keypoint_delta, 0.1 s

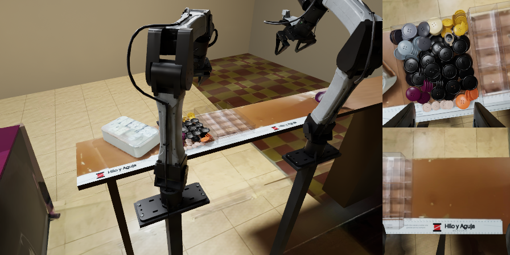R 378 256 945, -21 87 45, 92 2 39, 98. L 4 340 820, -12 92 37, 97 3 25, 48. Camera 578, 0 55 84, 100 0 0

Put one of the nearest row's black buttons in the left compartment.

R500500500 L488534489520508475508507494
